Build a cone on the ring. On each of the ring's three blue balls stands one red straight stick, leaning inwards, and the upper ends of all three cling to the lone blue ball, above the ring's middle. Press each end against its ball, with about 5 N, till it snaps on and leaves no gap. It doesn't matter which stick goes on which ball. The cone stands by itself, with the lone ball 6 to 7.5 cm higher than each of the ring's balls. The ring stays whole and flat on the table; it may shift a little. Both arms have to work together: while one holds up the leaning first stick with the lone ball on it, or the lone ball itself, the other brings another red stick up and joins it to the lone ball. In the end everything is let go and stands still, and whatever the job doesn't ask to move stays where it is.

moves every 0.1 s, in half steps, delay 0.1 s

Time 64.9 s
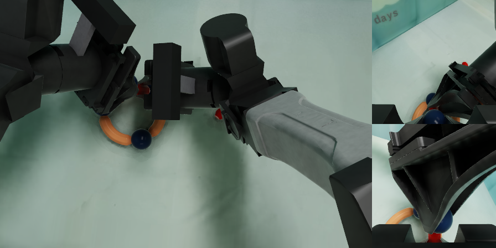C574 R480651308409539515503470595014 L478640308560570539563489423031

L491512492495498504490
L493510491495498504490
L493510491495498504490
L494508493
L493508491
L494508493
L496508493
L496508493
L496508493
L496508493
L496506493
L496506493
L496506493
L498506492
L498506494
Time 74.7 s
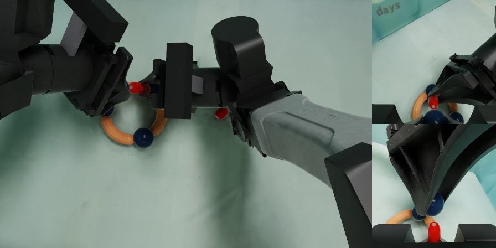C574 R481651308406532515505470595015 L475639306558573537564487425031

L507502504
L504506501
L504508499
L503510497
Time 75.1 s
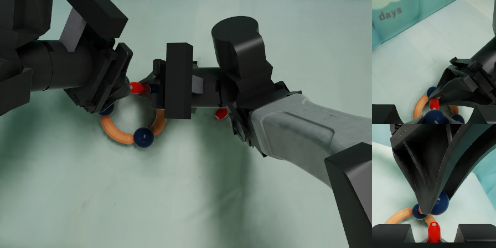C574 R481651308406532514505470595015 L475638307558572538564488424031

L501510498
L503510497
L501510498
L499510498
L498506501
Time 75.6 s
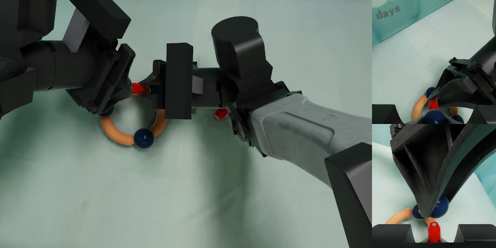C574 R481651308406532514504471596015 L476638306558573536564487424031

L496504501
L496502501
hold
hold
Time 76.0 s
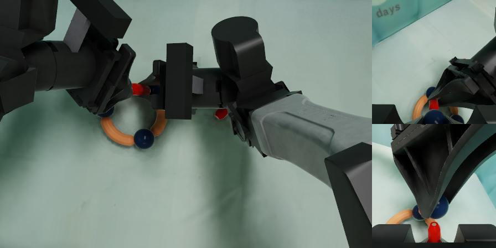C574 R481651308406532514504471596014 L476639306557573537565487425031

L498502499
L495502497
L495504495
L494504493
L496504493
L496504493
L496504495
L497506497502500499490
L499508496
L501510496
L501512498
L504512499
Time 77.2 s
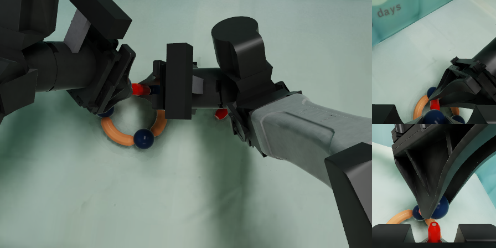C574 R481651308406532514504471596014 L476639307557573537565487425031

L507516502
L509522504
L508524498
L506524492
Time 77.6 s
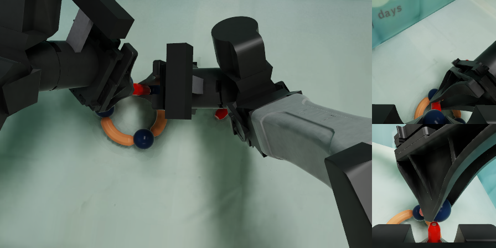C574 R481651308406532514504471596014 L476640308557572539565489425031

L503522489
L502520485492502500490
L501518483492502500490
L502518485492502500490
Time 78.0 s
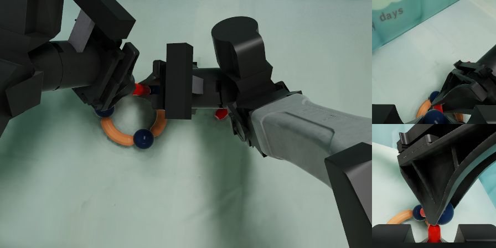C574 R481651308406532514504471596014 L477640309557572540565490425031

L502516485492502500490
L502516485492502500490
L502514485492502500490
L502512485494502500490
L500508485494502500490
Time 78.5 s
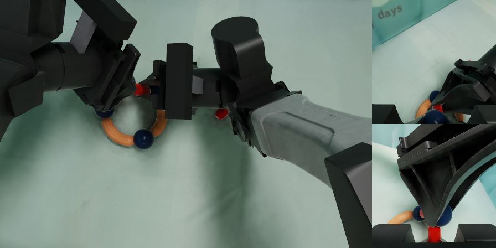C574 R481651308406532514504471596014 L477641309557572539565489425031

L501506487494502500490
L501506487494502500490
L501506487
L501506487
L501506487
L501506487
L501506487
L501506487
L501506489
L501506489
L501506489
L501506489
L501506489
L499506490
L499506490
L501506489
L499506490
L499504490
L499506490
L497500488
L494496487
L489488491
L484480494
L486476502
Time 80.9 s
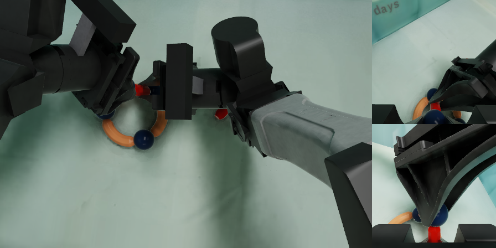C574 R481651307406532513503472596014 L477642306558573536564486425031

L485474515505496503490
R502500506 L488472522509496504490
R502500506 L486470537518492505490
R502500506 L485472544523490506490
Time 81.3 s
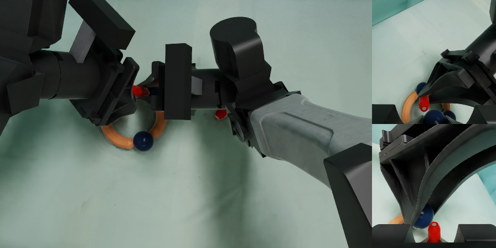C574 R480651307406532512503472596014 L477643301561575527561477424031

R501500504 L488472547524490505490
R501500504 L486474546524490505490
R501500504 L488476545526490505490
L486476546526490505490
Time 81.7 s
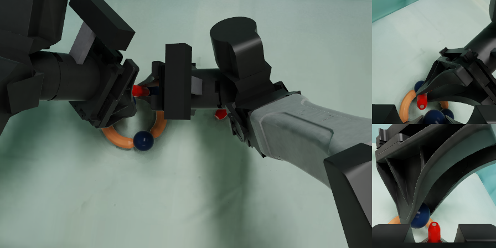C574 R480651307406532513503472596014 L477643300561575526561477424031

L487474548527490507490
L486472554527490507490
L486472554527490507490
L484472554527490507490
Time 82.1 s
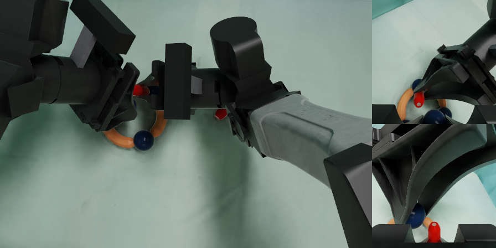C574 R480651307406532513504472596014 L477643299561575525561476424031

L486472554527490507490
L490474551526492505490
L494476545521494502490
R501500496 L498480536516496499490
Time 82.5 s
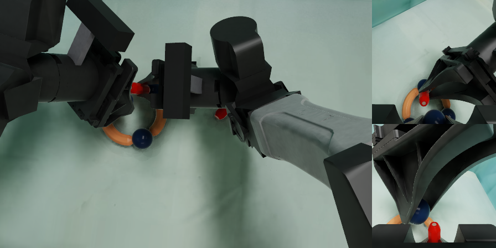C574 R481651308407533515505470595014 L476642302557575532564483425031

R500500494 L501484525512500499490
R498500492 L504488513508502498490
R498500492 L507492504
R497500490 L508494498
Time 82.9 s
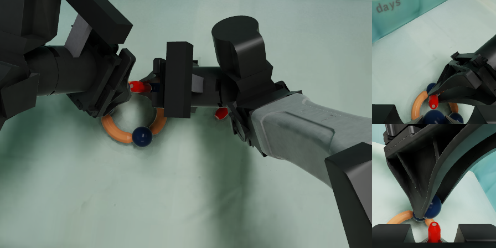C574 R481651309407533516506470595014 L475640306556574537565488425031

R497502490 L507496496
R497500490 L507496496
R498500492 L505498496
R498502492 L505498496
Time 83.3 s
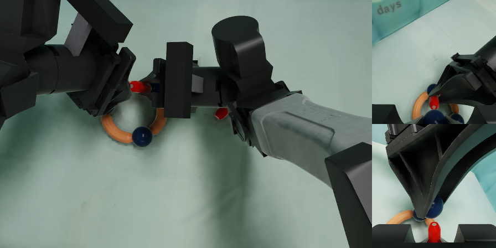C574 R481651309407533515505470595014 L475640306556574537565488425031

R498502492 L505500495
R498500494 L503500497
R499500496
hold
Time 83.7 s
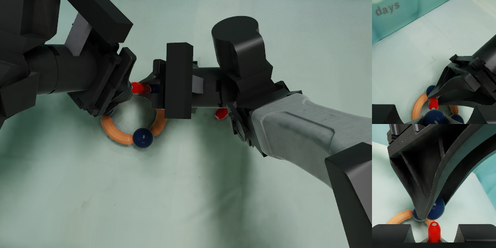C574 R481651308406532514504471595014 L476640306557573537565488425031

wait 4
L501502502
L501504502
L501506504
L503510503
L504512505
L503512503
L501514504
L501514502
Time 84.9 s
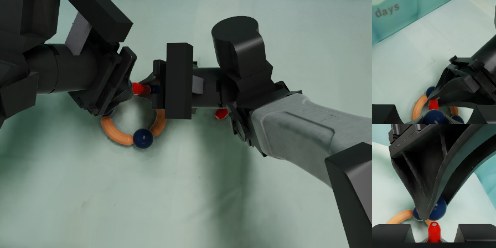C574 R481651308406532514504471596014 L476640306558573537564488424031

L502514501
L500516500
L500516500
L499516498
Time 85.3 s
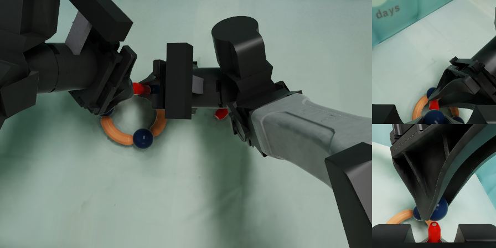C574 R481651308406532514504471596014 L476639307558572538564488424031

L499514496
L498512494
L498512494
L498512494
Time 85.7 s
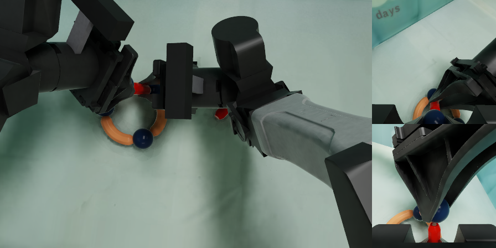C574 R481651308406532514504471596014 L476640307558572538564488424031

L498510494
L498508492
L496508493
L496508493
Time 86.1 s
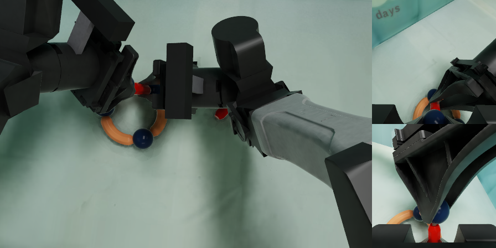C574 R481651308406532514504471596014 L477640307558572538564488424031

L496508493
L496508493
L496506493
L496506495
L498504494
L498504494
L497504497
L497504497
L499502496
L499502496
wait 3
L499502498
L499504498
L501508498
L501512498
L503512497
L502512499
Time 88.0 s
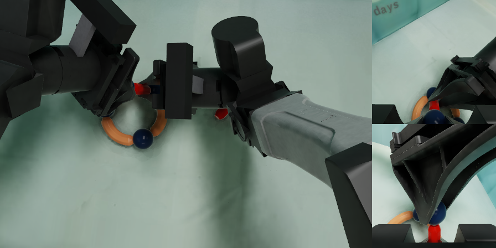C574 R481651308406532514504471596014 L477642306557573537564488424031

L501506502
L501506502
L499504502
L499502504
L499502504
hold
L499502504
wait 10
L496494501
L494486500
L496486501
L497486503
R498500501502500499516 L499486502
R498500501502500499516 L497486505
R501500502502500499515 L499488504
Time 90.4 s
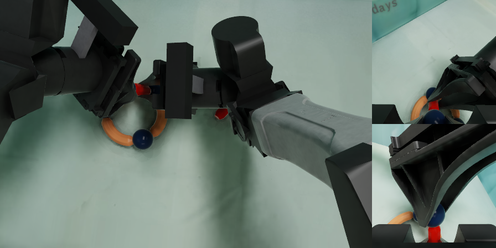C574 R481651308407533514504471596023 L477642306557573537564487424031

L499492502
L501494504
R497498497 L502494506
R497498497 L502496506
L501496504
L501496504
L501496504
L501496504
L501496504
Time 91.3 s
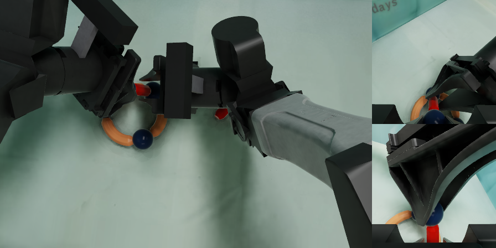C574 R481651308407533515505471595029 L477642306557573536564487425031

L501496504
L501496504
L501496504
L501496504
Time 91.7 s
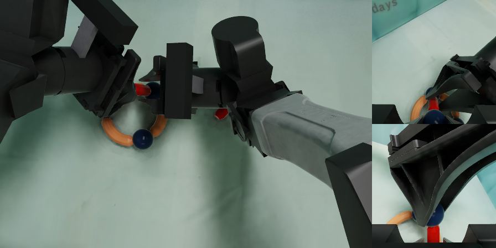C574 R481651308407533514504471596029 L477642306557573536564487425031

L501496504
L501496504
L501496504
L501496504
L501496504
R509498495 L501496502
R519494493498498501500 L501496502
R534484486 L501496502
R551480483 L501496502
R555490480496498493500 L501496502
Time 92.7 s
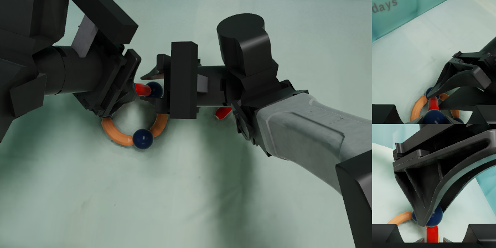C574 R484647308406531514504469595029 L477642306557573536565487425031

R548502480496498487500 L501496502
R540520474495492474500 L501496502
R541526476496486464500
R546520485499484454500
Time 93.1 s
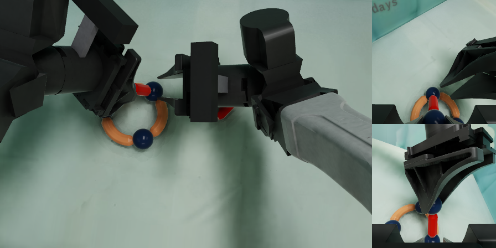C574 R490646306408536512500467594029 L477642306557573536565487425031

R552514491504482449500
R559514487503482445500 L501496502
R562518482502482441500
R565522481499482440500
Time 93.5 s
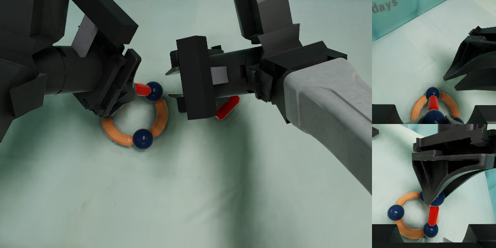C574 R494644308416553507484463592029 L477642306557574536565487425031

R565524479499482438500
R565526481499482438500
R563528480497480438500
R560532479497480438500
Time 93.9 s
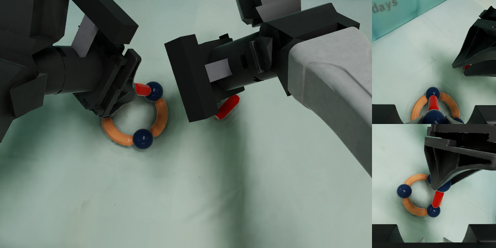C574 R502642309430572505468463587029 L477642306557574536565487425031

R562530482496480437500
R562528484496480437500
R561522489499480438500
R562520491499480438500
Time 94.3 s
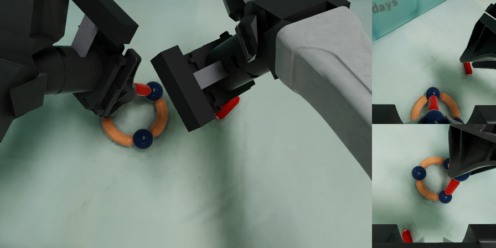C574 R508642308450587501451471582029 L477642306557574536565487425031

R562518491501480437500
R560516491501480439500
R560514493501480439500
R555512495501482446500
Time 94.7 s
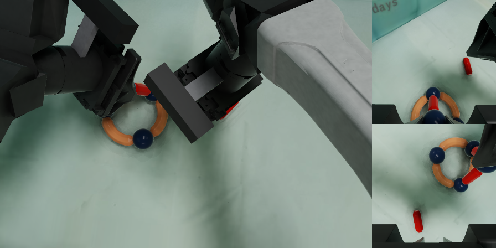C574 R514642307474596501438482576029 L477642306557574536565487425031

R548510499500484450500
R535510498499488461500
R527512499498490470500
R518512497496494480500
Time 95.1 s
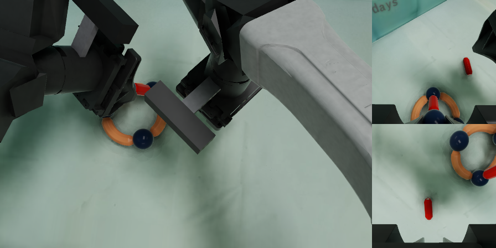C574 R519641307492600502430493571029 L477642306557574536565487425031

R512512499496496487500
R508514498495498489500
R506514498495498491500
R503512497496498493500
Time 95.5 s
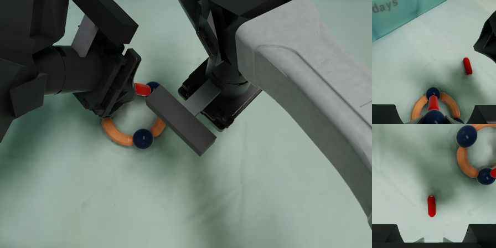C574 R521642307496600502428496570029 L477642306557574536565487425031

R502506499
hold
hold
hold
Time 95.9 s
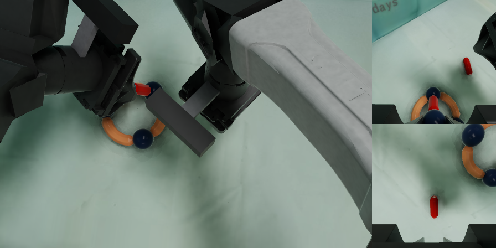C574 R521643307499600501428499569029 L477642307557574536565487425031

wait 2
R493510506503500503500
R487518514505500505500
R485544513507500504500
R483568507505500505500
R490580495
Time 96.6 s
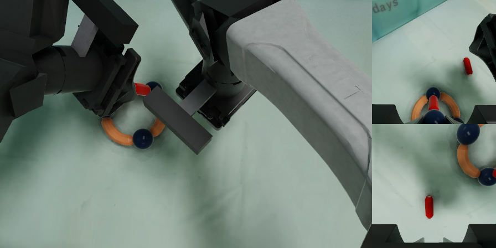C574 R519646308498600503427496568029 L477642307557574537565487425031

R495576491498500501500
R495560497
R494550502
R498542499501502502500
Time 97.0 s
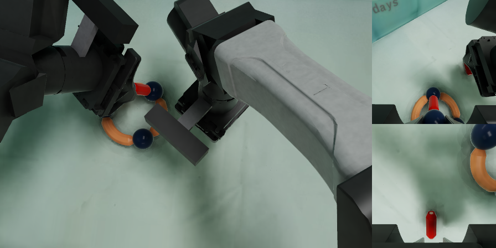C574 R519656307499600501426498568029 L477642307557574537565487425031

R502540493
R504530491498504501500
R505522488498502499500
R502516491
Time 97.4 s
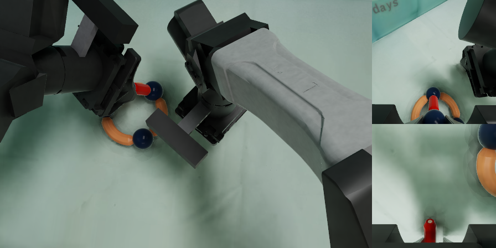C574 R519660307499600501426499568029 L477642307557574537565487425031

R503512489
R504512491
R504512491
R504512491
R504512491
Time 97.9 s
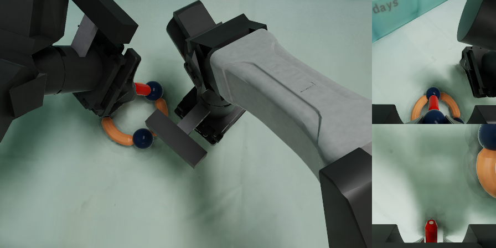C574 R519660307499600501426498567029 L477642307557574537565487425031

R504510491
R502506493
hold
hold
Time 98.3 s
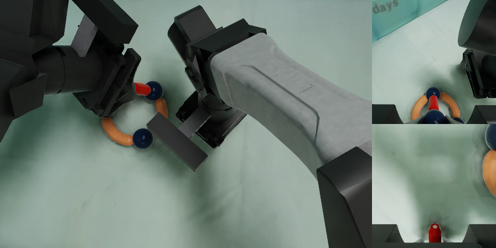C574 R520662305499600500427500568029 L477642307557574537565487425031

hold
hold
hold
R500498500498500501471
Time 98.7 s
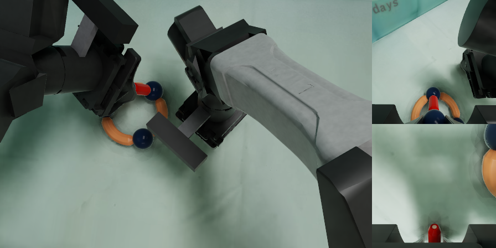C574 R520662305499600500427499568029 L477642307557574537565487425031

R500498500498500501471
R500498500500500500485
R500498500500500500487
R500498500500500500487
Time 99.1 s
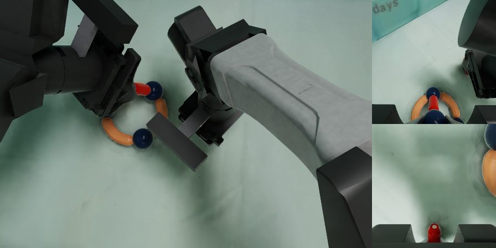C574 R520662305499600500427499568014 L477642307557574537565487425031

R500498500500500500487
R503488497
R505478495498500499490
R504456493
R502432493496500501490
R489424497499506511490
R480424495500512521490
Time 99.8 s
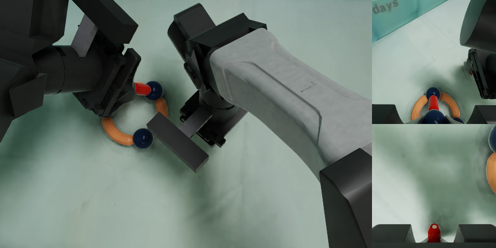C574 R521659304501600496427504568014 L477642307557573537565487425031

R475440484496520530490
R472456475492526536490
R472466475488530539490
R473468477487532541490
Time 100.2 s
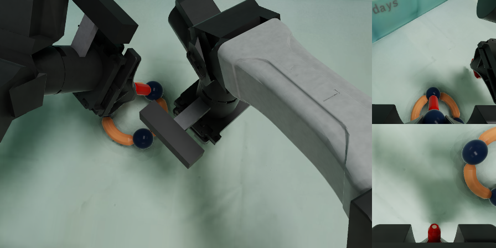C574 R516652301487599493434497575014 L477642307557573537565487425031

R471470477487532541490
R470472475487532543490
R468472476487532543490
R465472481487532543490
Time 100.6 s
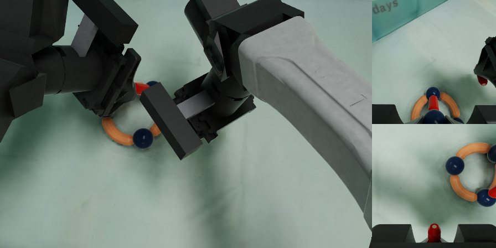C574 R513650297471595489446493584014 L477642307557573537565487425031

R464470490490532545490
R460470493490532545490
R461470495490532545490
R460468497490532545490
